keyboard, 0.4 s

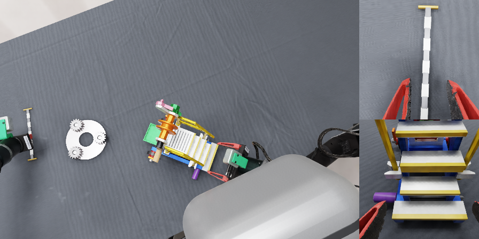R 119 849 78, -81 50 31, 36 1 93, 89. L -509 870 146, -11 87 47, 97 0 23, 33. Camera 923, 0 97 23, 100 0 0

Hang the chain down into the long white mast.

R> a8 f6 w4 L> a4 f11 w4 z6
